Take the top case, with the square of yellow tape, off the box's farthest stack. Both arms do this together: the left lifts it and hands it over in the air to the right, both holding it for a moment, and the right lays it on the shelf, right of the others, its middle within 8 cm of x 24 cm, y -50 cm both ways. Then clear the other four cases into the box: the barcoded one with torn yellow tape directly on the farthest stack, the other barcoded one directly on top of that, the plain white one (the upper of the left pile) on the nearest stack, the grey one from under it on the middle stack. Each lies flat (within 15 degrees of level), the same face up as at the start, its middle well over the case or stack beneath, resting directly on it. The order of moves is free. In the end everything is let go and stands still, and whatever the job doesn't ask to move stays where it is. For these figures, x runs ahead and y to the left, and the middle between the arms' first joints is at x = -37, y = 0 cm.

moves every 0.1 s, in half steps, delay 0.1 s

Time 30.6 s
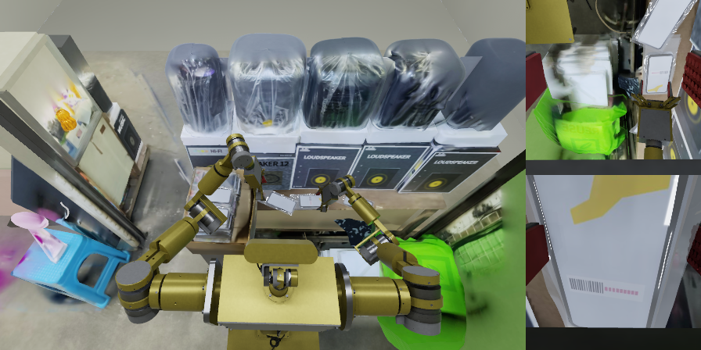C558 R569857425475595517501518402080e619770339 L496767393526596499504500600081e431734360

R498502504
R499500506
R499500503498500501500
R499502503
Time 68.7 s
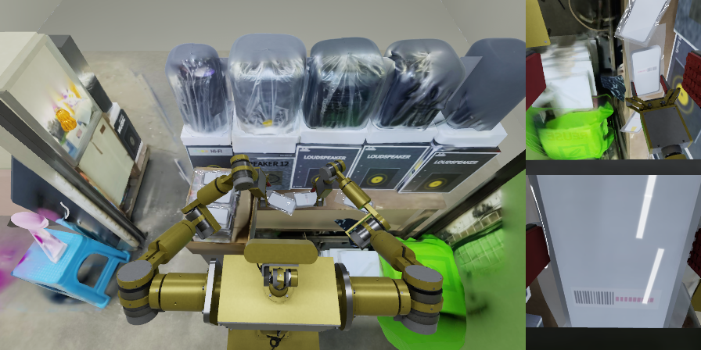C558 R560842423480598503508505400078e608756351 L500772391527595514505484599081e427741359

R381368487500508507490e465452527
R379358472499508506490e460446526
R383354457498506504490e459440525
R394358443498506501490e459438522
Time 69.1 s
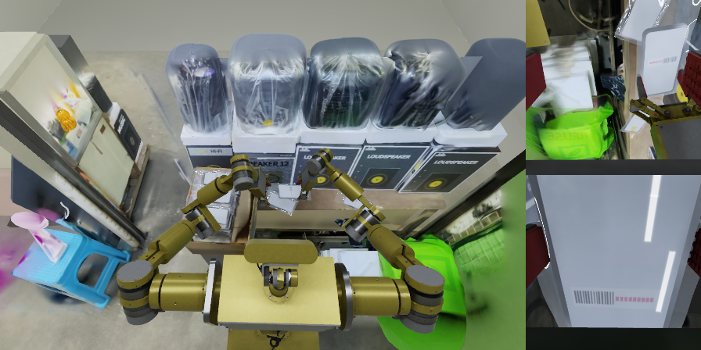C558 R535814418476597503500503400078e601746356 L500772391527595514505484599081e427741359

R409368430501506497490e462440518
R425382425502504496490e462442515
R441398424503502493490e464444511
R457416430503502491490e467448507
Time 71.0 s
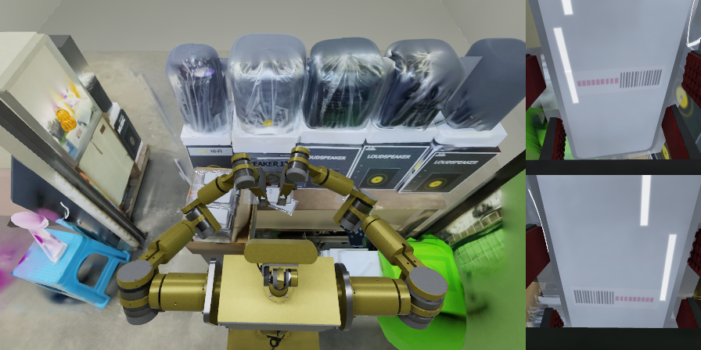C558 R512775392483598507493505400078e587725361 L500773392527596513505485599081e427741359

Le507504496
L501502502e508502497
L502502503496500501500
L501502504493500500500
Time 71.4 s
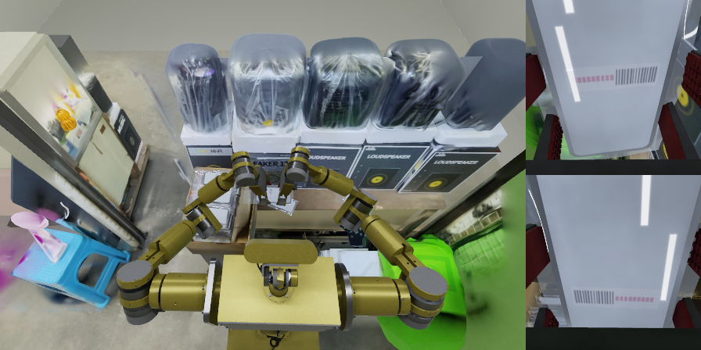C558 R512775392483598507493505400078e587725361 L501774392527596511505487599081e428740359

hold
L500502500494500502500
L500504500491500501500
L501504502488500500500
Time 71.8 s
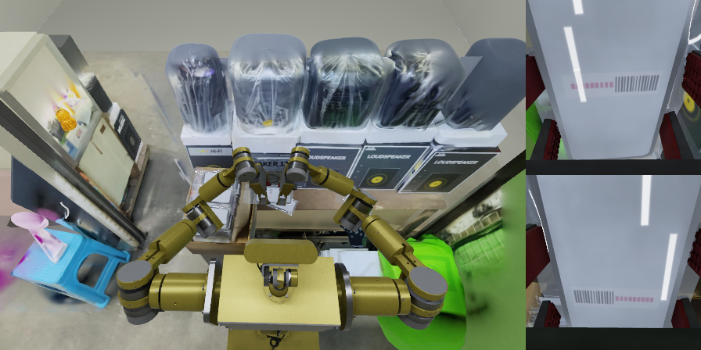C558 R512775392483598507492505400078e587725361 L500774393526596506505492600081e428739359

L500504500488500500500
L500504500490500499500
hold
Le493490504
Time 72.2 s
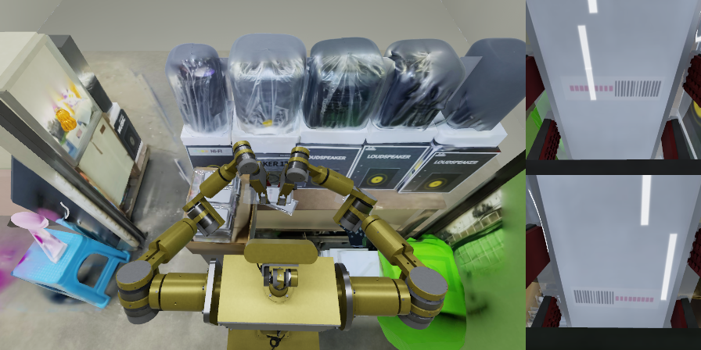C558 R512775392483598507493505400078e587725361 L500775392526596499505500600081e429737360

Le493492504
hold
hold
hold
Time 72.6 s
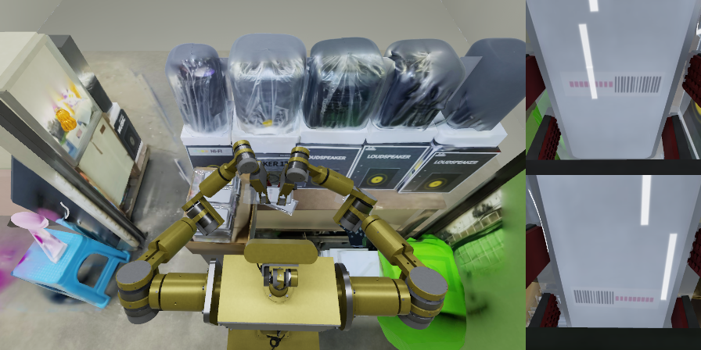C558 R512775392483598507493505400078e587725361 L501775392527596499506500600081e428736360

L500500500500500500483
L500500500500500500483
L500500500500500500486
L500500500500500500487
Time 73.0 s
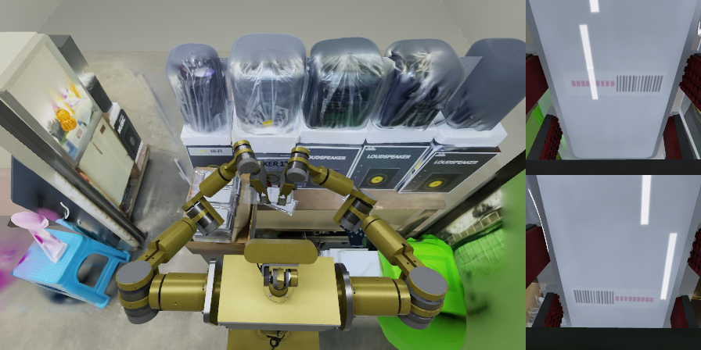C558 R512775392483598507493505400078e587725361 L501775392527596498506500600078e428736360

L500500500500500500487
L500500500500500500487
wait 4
R500500500501500497514
R500500500501500497506
R500498500500500500505
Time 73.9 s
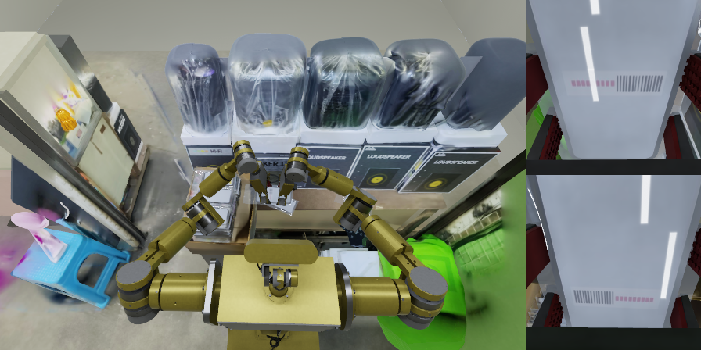C558 R512775392484598507493506400079e587725361 L501775392527596498506500600078e428736360

hold
hold
hold
R502492499
R506482498
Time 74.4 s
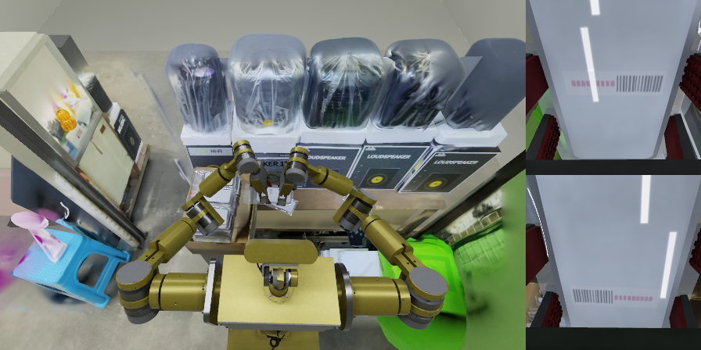C558 R512775391484598507493506400080e587725361 L501775392527596498506500600078e428736360

R515466497
R522452497
R514468500e517472508
R504490502e512484504
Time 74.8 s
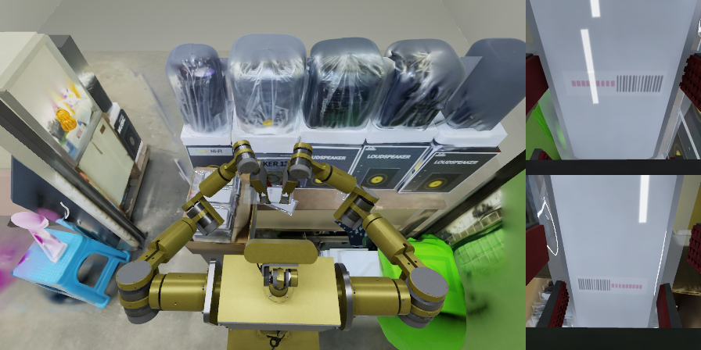C558 R515768390484599506494505400080e588721362 L501775392527596498506500600078e428736360

R504500502
hold
hold
L484506513e492498503
L441524545499498503490e462502508
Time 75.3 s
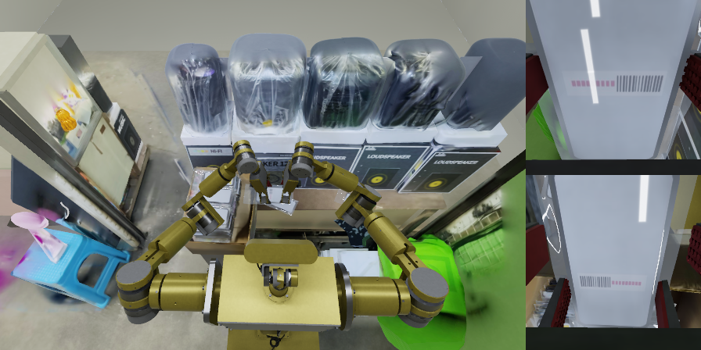C558 R515767390484598506494505400080e589720362 L501775393527596499506500600078e427736360

L384546583499498506490e429502513
L336560607498496508490e401502512
L300562611498494508490e384500509
L282554601502492506490e379498500
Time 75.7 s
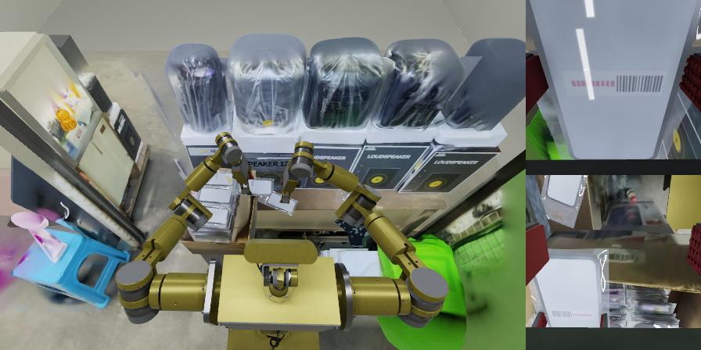C558 R515767390484598506494505400080e589720362 L474785411523597498505500600078e412737362

L291540582502492503490e389496494
L325528554502494503490e412492490
L390516529e445494493
L454506511e479494497
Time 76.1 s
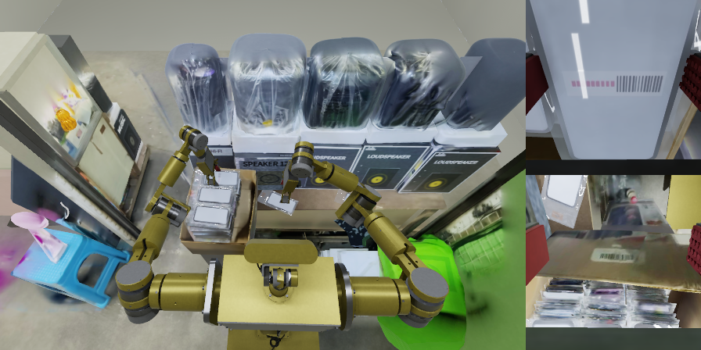C558 R515767390484598506494505400080e589720362 L435793426520598501501499600078e391736361

L492500503
hold
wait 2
R495510508499502503500e502510499
R486540530498508508500e505536497
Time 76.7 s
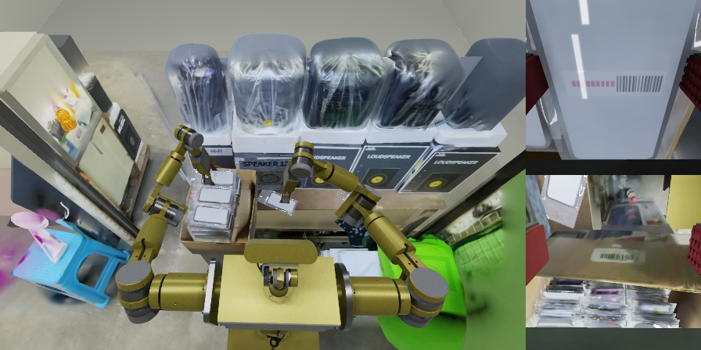C558 R515767391484598507493506400080e589721362 L432794426520598501501499600078e389736361

R479582556500518514500e508570490
R480622575500524519500e514600481
R492658584502528518500e517620467
R513688582504530514500e517630453
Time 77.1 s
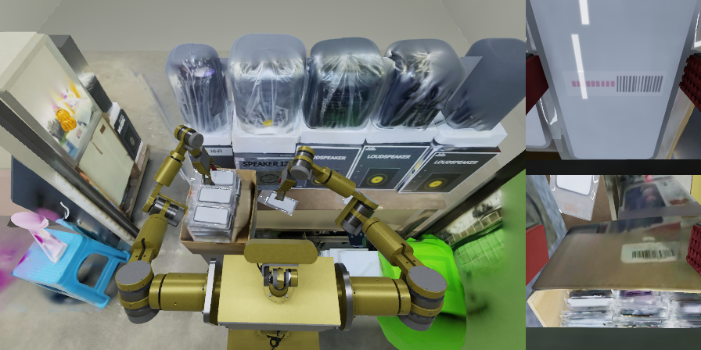C558 R511786405474596512479506402080e591736359 L432794426520598501501499600078e389736361

R532706567505526508500e516630440
R548712545506522501500e515622431
R556700521506518498500e514606426
R555674500507512496500e514590429
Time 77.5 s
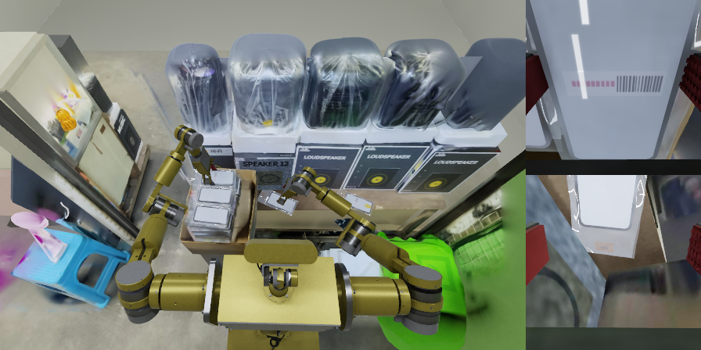C558 R518828419472593522461510409080e595761347 L432794426520598501501499600078e389736361

R547636488506506494500e510566441
R529582486e505536463
R511532491e503514486
R502506499
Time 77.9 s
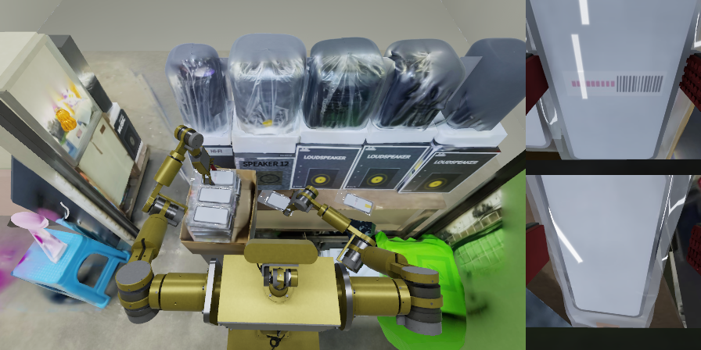C558 R526852417476593526457514411080e597774336 L432794426520598501501499600078e389736361

hold
hold
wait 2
R498506504e496494505
R498516511494500502500e490484514
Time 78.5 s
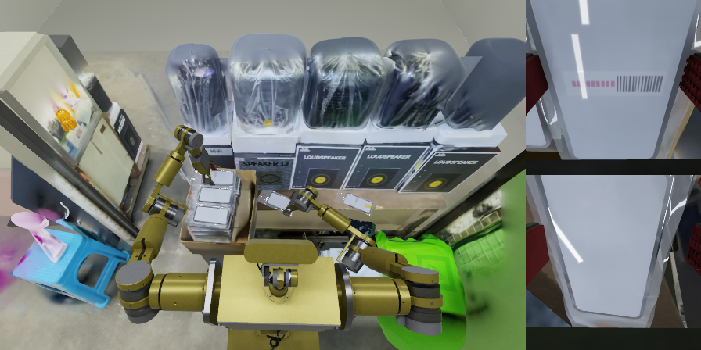C558 R526852418475593526457514411080e597774337 L432794426520598501501499600078e389736361

R499518513492500503500e487480516
R498506508e494490509
hold
hold
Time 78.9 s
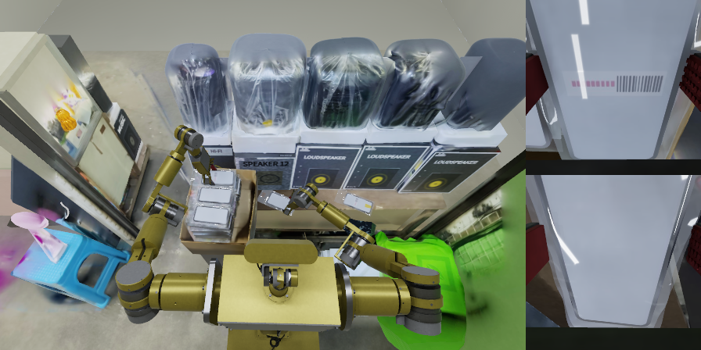C558 R526855419474594523457511410080e595771339 L432794426520598501501499600078e389736361

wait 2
R498504501 L500502500
R498508501
R500508500498500501500 L500502500
R500506500e514486517
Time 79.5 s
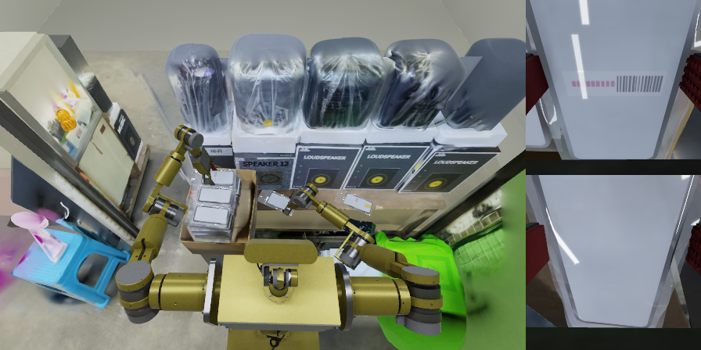C558 R525856420474594523457510410080e595771339 L432794427520598501501499600078e389736361

R499504503e517482522 L500502500
R507502507497498499500 L500504500
R506500506 L500504500
R503498505
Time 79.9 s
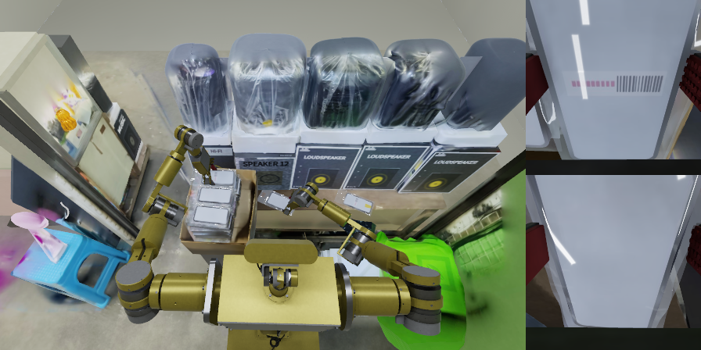C558 R526857420473594521458508410080e597768342 L432794427520598501501499600078e389736361

R499500503 L500504500
R501500504498500501500 L500504500e512506500
R502500503497498502500e505484516 L500504500e513506501
R502500503e507484514 L503504501
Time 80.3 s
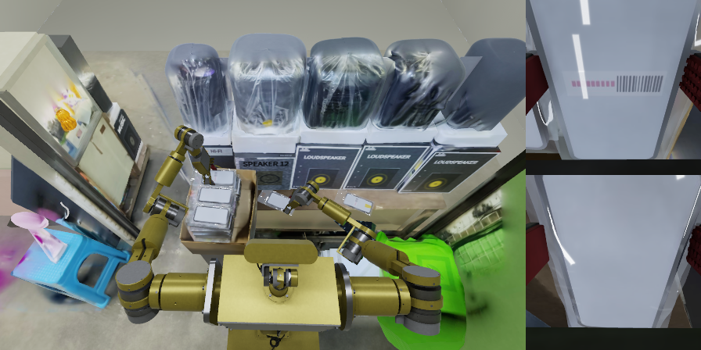C558 R526856421472594520458507410080e597767343 L432794427520598502501498600078e390737361

R505502504498500501500 L500504500
R501502502497500502500 L500506500
L500504500
R502500503496498501500 L500504500
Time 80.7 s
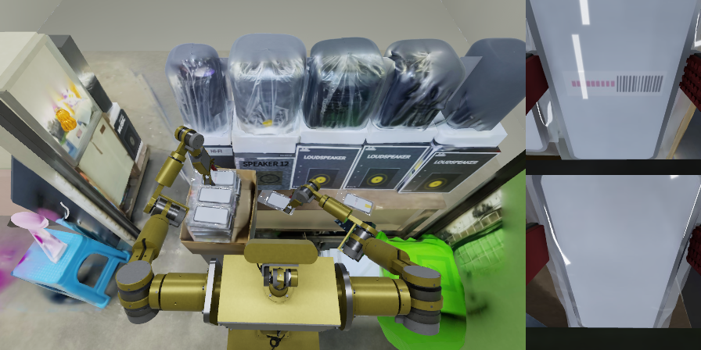C558 R526857421471594518458505409080e597764345 L432795427520598501501499600078e390737361

R501502502494498502500e494478516 L500506500
R499498503 L500504500
R502500503 L500504500
R499502503498498501500 L500504500
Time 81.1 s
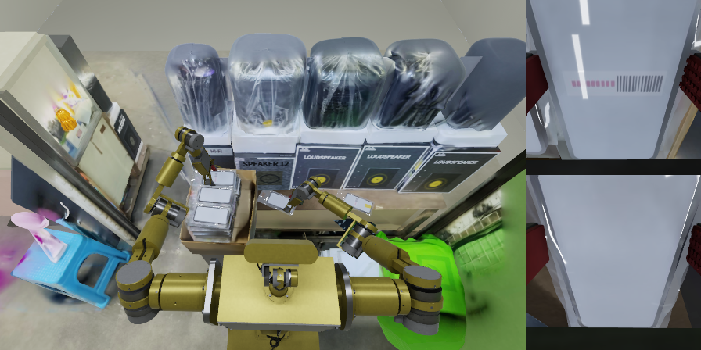C558 R526857422470594515458502409080e597762347 L432796427520598501501499600078e390738361

hold
hold
hold
hold
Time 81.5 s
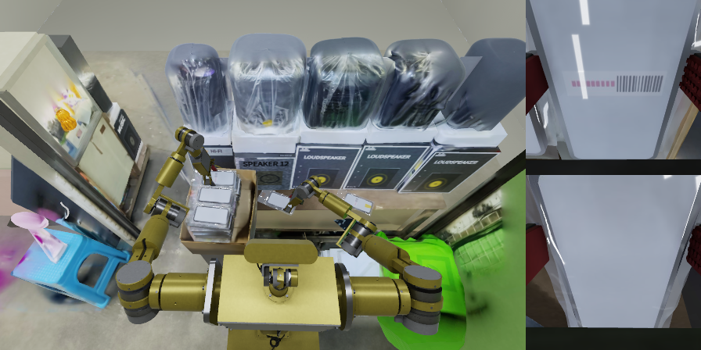C558 R526857422470594514460501409080e596761348 L432796427520598501501499600078e390738361

R502500499500500500484 L500502500498500501514
R502500499500500500484 L500500500499500503506
R499500498500500500487 L500500500500500500505
R500500500500500500488
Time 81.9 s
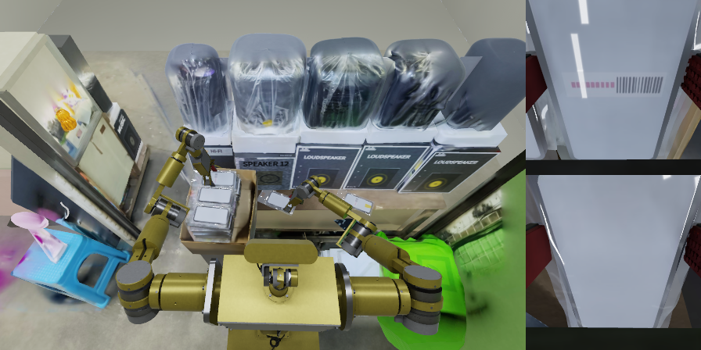C558 R526857422470594515460501409078e596761348 L432797427519598500501499600080e391738361

R500500500500500500488
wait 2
L500494500
L500488500
R498488501 L500480500
R499476503 L500472500
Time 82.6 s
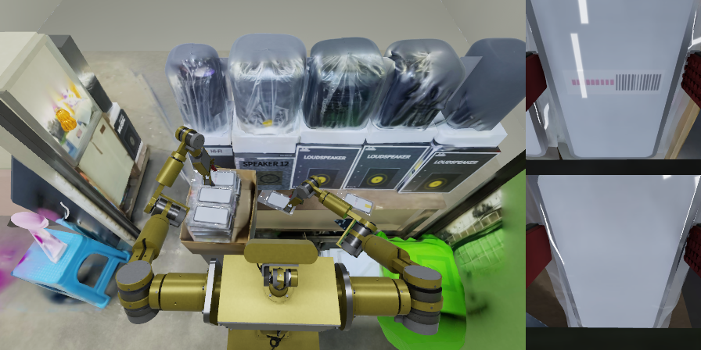C558 R526857422470594514460501408078e597761348 L432795427519598501501499600081e391737361

R502456499 L508456497
R504438495 L517442494
R503462498e520492509 L512462497
R501490502e507492507 L504488502
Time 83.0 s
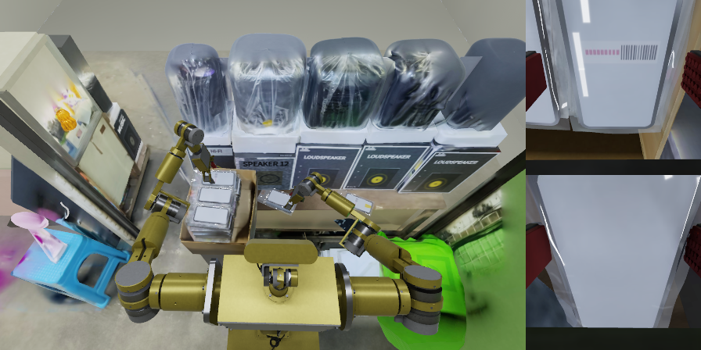C558 R526848421469594514459501409078e599760348 L433786426519598501501499600081e392733362

hold
hold
hold
L512500497e506502501
L544498490502500503500e523506502
